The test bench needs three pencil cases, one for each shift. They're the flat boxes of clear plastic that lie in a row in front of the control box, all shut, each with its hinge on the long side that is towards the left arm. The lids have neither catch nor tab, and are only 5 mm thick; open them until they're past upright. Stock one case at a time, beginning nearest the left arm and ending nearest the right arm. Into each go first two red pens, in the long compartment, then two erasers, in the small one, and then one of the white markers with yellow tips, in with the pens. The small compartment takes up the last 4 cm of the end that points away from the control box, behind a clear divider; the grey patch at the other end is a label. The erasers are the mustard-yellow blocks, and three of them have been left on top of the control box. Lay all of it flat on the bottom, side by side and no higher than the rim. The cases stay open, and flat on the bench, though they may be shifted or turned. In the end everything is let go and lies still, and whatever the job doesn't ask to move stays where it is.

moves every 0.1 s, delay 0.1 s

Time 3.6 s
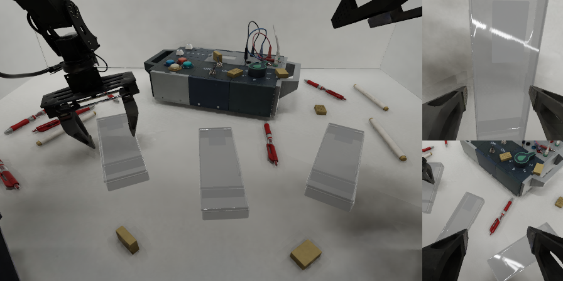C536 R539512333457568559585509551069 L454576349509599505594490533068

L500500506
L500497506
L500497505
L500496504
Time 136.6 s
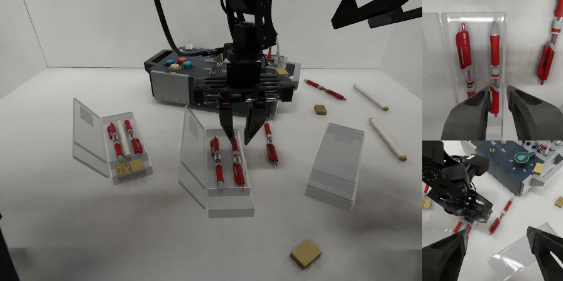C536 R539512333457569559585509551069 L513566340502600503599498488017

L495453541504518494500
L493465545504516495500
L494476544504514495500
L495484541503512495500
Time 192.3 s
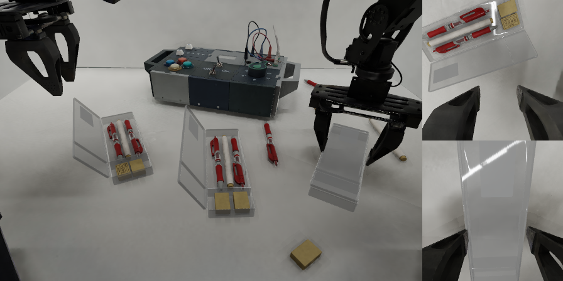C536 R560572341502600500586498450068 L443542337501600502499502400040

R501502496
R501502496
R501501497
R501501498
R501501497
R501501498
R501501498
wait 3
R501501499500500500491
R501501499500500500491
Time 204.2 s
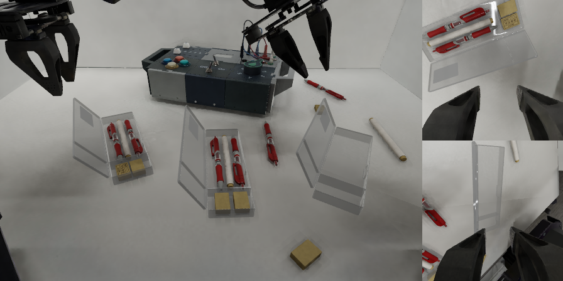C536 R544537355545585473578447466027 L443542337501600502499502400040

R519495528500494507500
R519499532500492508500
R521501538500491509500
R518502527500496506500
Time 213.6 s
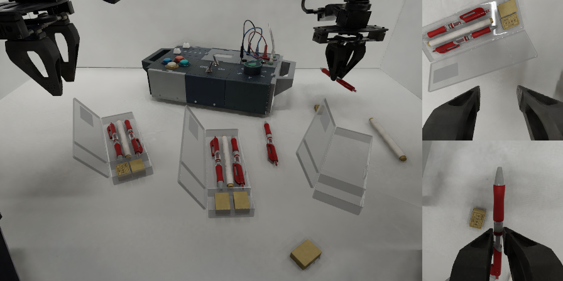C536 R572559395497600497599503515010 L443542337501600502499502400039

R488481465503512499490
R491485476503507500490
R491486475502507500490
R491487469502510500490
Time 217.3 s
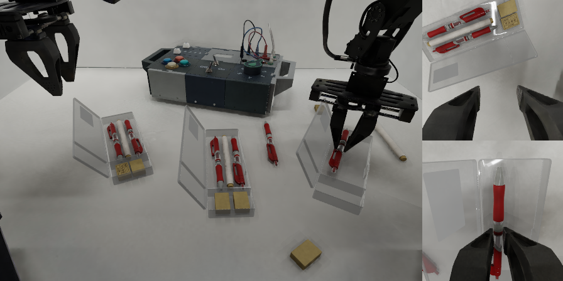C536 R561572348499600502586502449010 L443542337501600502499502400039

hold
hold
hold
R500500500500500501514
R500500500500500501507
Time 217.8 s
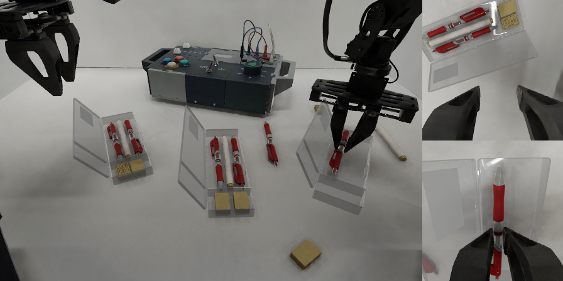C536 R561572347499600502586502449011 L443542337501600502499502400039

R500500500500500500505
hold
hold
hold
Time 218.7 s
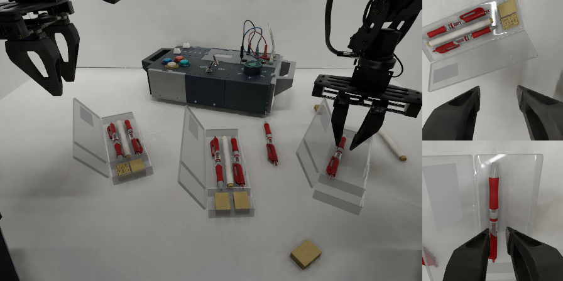C536 R561568346499600500586501450017 L443542337501600502499502400039

R481454512508486500500
R470465516508486500500
R465474517507486500500
R462481518506487499510
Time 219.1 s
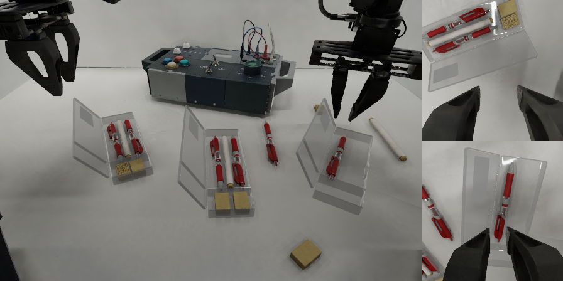C536 R555555349499600507593504463017 L443542337501600502499502400039

R460485520506488499510
R458488520506488499506
R462503519506488498500
R465515518506487498500
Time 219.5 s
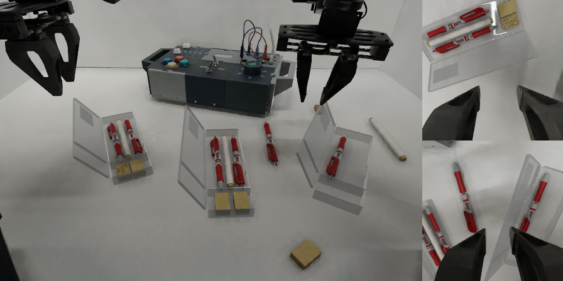C536 R539550355499599514598504479027 L443542337501600502499502400039

R469521516506488498500
R478514512505492500500
R486514509504494500500
R491515507503496500500
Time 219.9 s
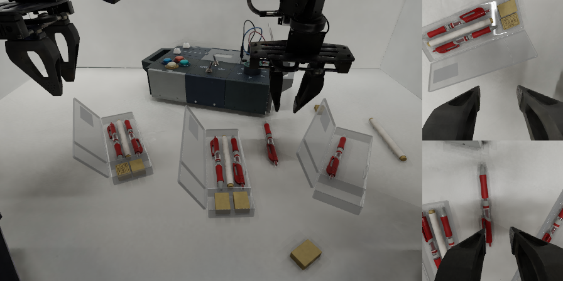C536 R532557357500598518599502490027 L443542337501600502499502400039

R493516506503497500500
R493515504502497500500
R495513502501497500500
R496511501
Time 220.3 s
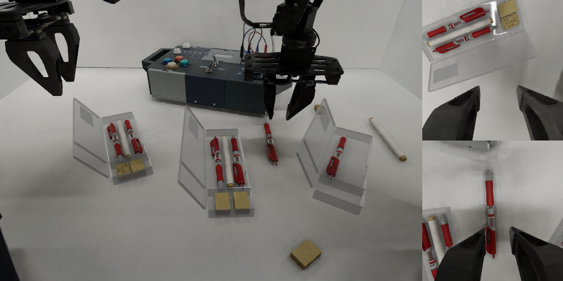C536 R530562359499598520600502493027 L443542337501600502499502400039

R496509500501498500500
R497509500
R496509500501498500500
R497508500
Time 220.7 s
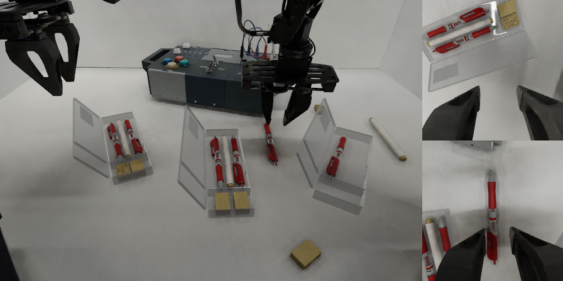C536 R530565359499598521600502495027 L443542337501600502499502400039

R497506499
R497502499
R498501499
R498501499
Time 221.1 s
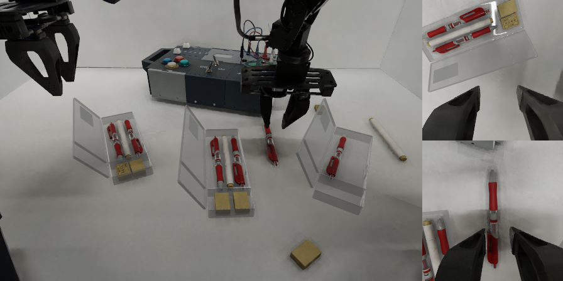C536 R529567359499598521600502495027 L443542337501600502499502400039

R498501499
R498500499
R498500499
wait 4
R499507501500499499500
R499513500
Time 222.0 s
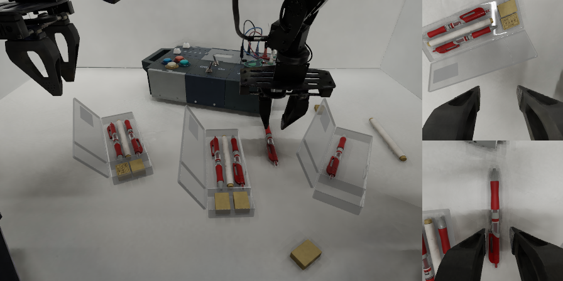C536 R529567359499598521600502496027 L443542337501600502499502400039

R498515500
R498513501
R499508501
R500507502
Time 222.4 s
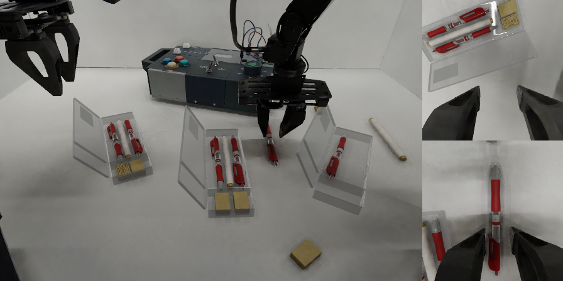C536 R529572359499598521600501496027 L443542337501600502499502400039

R500507502
R499508501
R500507501
R500505502
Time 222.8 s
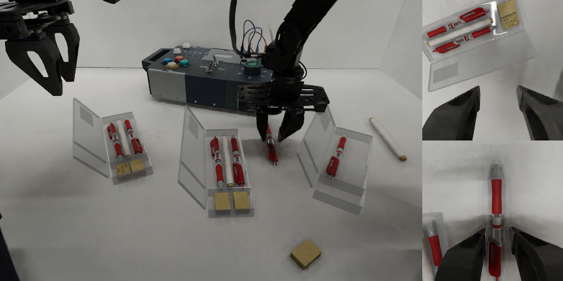C536 R529574359499598521600501497027 L443542337501600502499502400039

R500504501
R500503501
hold
hold
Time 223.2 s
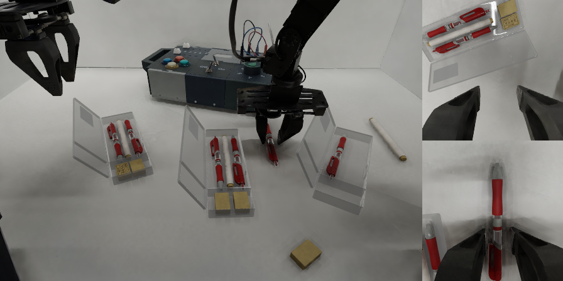C536 R528576359499598521600501497027 L443542337501600502499502400039

hold
R500500501501500500473
R500500501501500500473
R500500501500500500486
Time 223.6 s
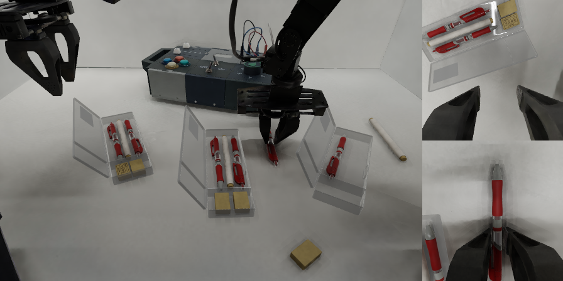C536 R528576359499598521600502497012 L443542337501600502499502400039

R500500499500500500490
R500500500500500500490
R501500500500500500490
R500490500
R500481500
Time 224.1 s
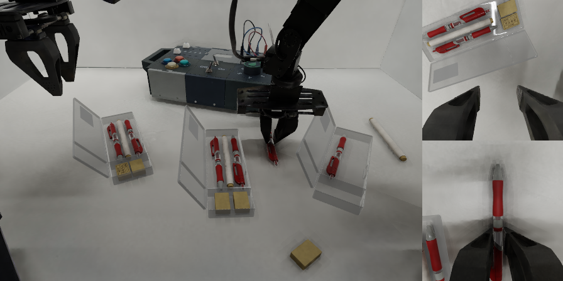C536 R529576359499598521600501497010 L443542337501600502499502400039

R500464501500503501490
R498452502501505501490
R504443500501509502490
R509438497501511502490
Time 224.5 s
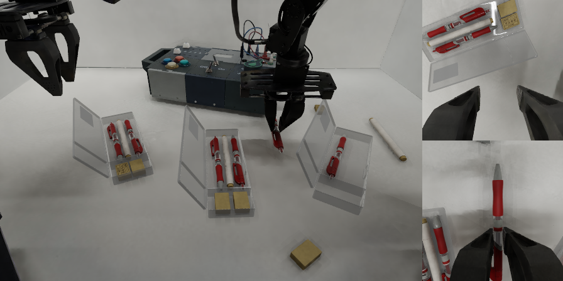C536 R530563358502598519600500491010 L443542337501600502499502400039

R520449493501511502490
R527463490501510502490
R534474487500510501490
R525484491500507501490
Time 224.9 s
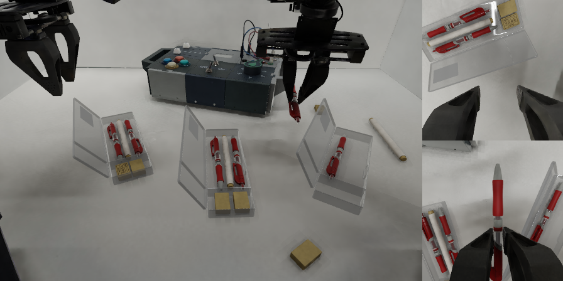C536 R539549354502598520598502479010 L443542337501600502499502400039

R525487489500506500490
R529487486500507500490
R535484485500509500490
R526490490500507500490
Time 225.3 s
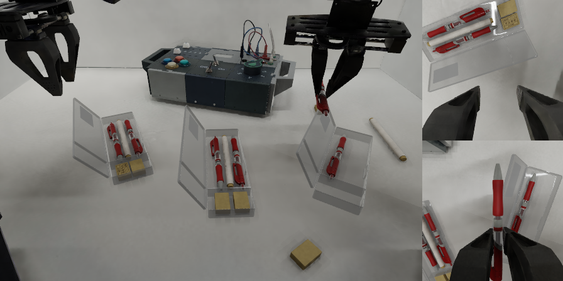C536 R548544350504598519596502471010 L443542337501600502499502400039

R524504490500507500490
R525517488500507500490
R530523487500509500490
R529528489500510500490
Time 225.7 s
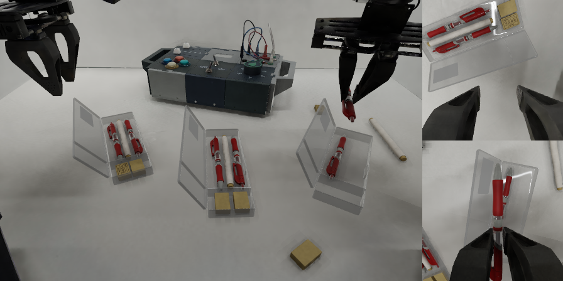C536 R556547346505598518594502465010 L443542337501600502499502400039

R525532491500510500490
R521533492500508500490
R515524494500506500490
R510522496500504500490
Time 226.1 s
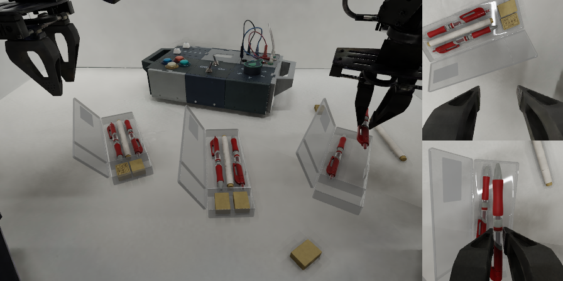C536 R564557343507598518590502456010 L443542337501600502499502400039

R507522497499503500490
R505522498499503500490
R505518498
R504515498
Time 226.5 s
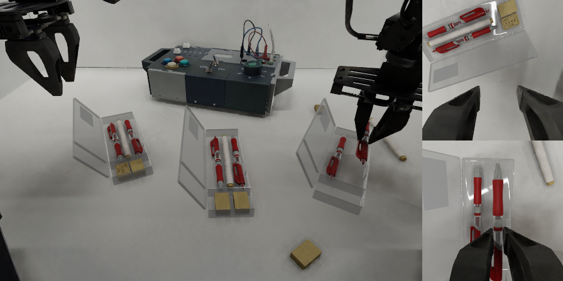C536 R566563342507598518588503453010 L443542337501600502499502400039

R504513497499502499490
R504512498
R504511497
R503510498499501500490
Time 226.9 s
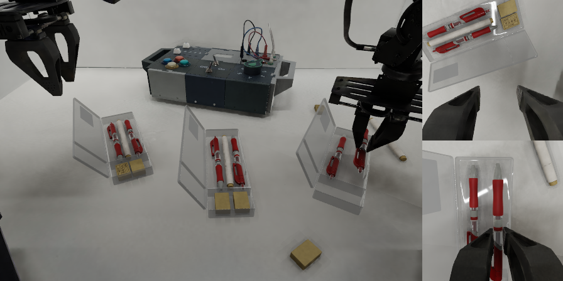C536 R567567342508598518587502451010 L443542337501600502499502400039

R504510497
R504507497
R503504497
R503503497
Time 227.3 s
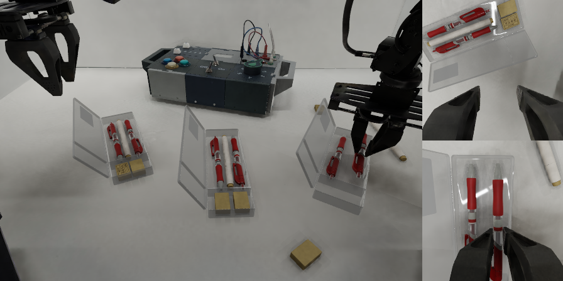C536 R567570342507598518587502451010 L443542337501600502499502400039

R503503497
R503503497
R503502498
R502501498
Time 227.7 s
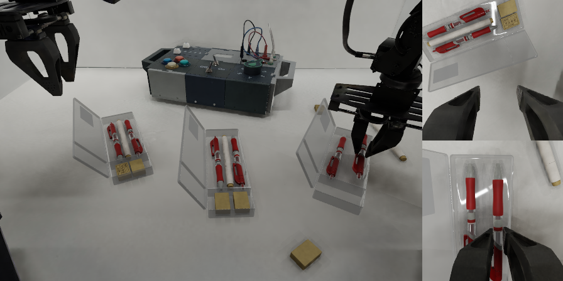C536 R567570342507598518587502451010 L443542337501600502499502400039

hold
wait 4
R500500500501501500514
R500500500501501500507
R500500500500499500505
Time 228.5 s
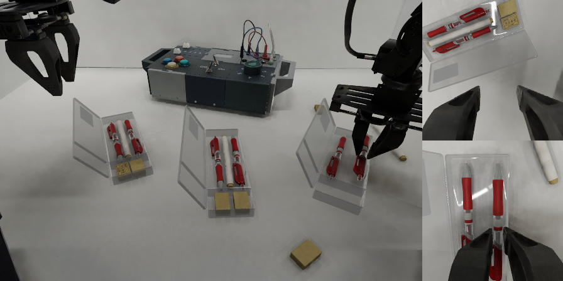C536 R568570341508598517586502450015 L443542337501600502499502400039

hold
hold
hold
hold
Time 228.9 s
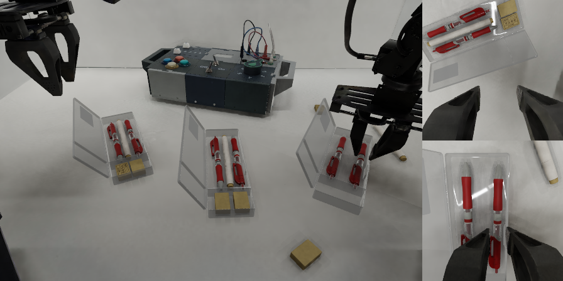C536 R568570341508598517587502450017 L443542337501600502499502400039

R500488503
R500476505
R499461516499497501500
R499453526498494502500
R499460536498494502500
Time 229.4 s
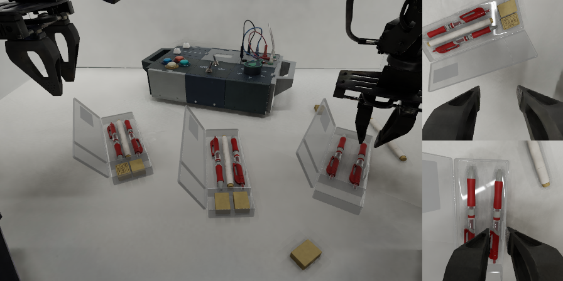C536 R568562343508599515589500454017 L443542337501600502499502400039

R499471540498495502500
R499479543498495502500
R499487531499496502500
R499490532499496502500
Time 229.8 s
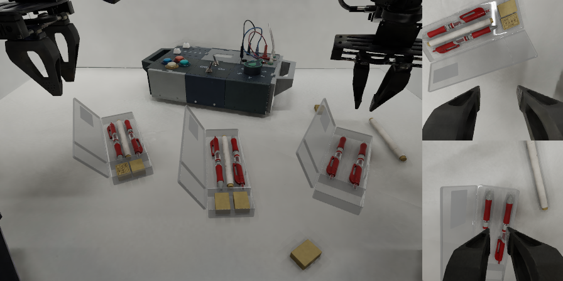C536 R568553355505599512592500461017 L443542337501600502499502400039

R499491537498495502500
R500490544498494501500
R500492533499496501500
R500492534499496501521
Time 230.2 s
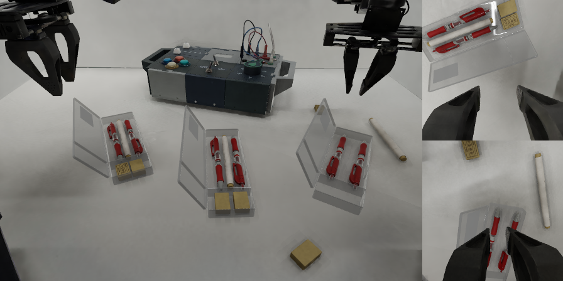C536 R567551367503600508595499468017 L443542337501600502499502400039

R499492539499495502521
R500491546499494502512
R501492534500496502500
R500502532500495502500
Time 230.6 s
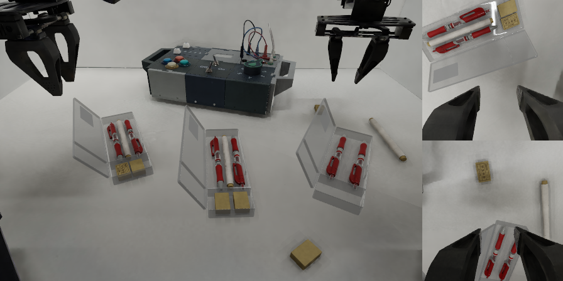C536 R567550378501600504597500475037 L443542337501600502499502400039

R500512534499493502500
R500516536499493502500
R500509527500496502500
R500509518501497501500
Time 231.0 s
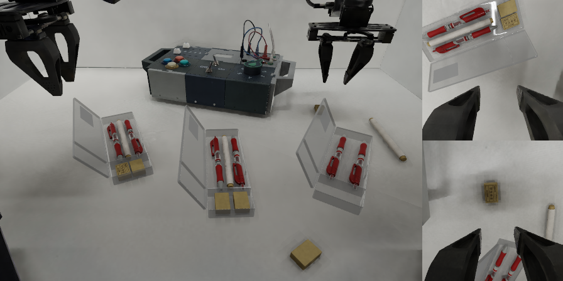C536 R567557387499600501598501482037 L443542337501600502499502400039

R499511513502498501500
R499512511502498501500
R500510511502498501500
R500507510
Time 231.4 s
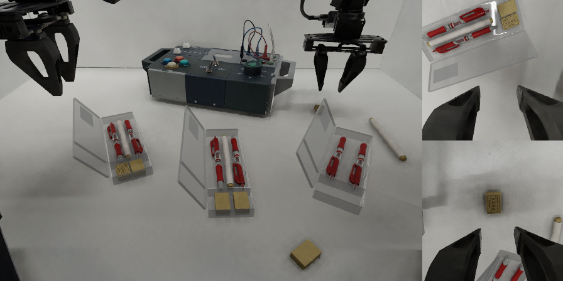C536 R567562388499600499599501484037 L443542337501600502499502400039

R499504510503499501500
R499503510503499501500
R499502509
R500502509
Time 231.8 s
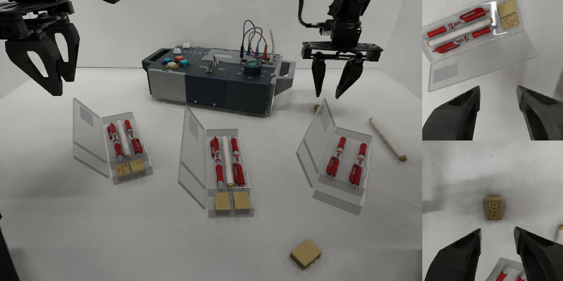C536 R566567389499600499599501486037 L443542337501600502499502400039

R499502509502499501500
R499499509
R500496509
R500494508
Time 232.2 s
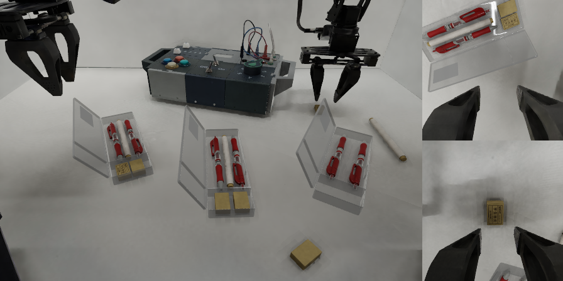C536 R566569389498600498599501487037 L443542337501600502499502400039

R500493508
R499493508503500500500
R499493508503500500500
R499494506
R499495504
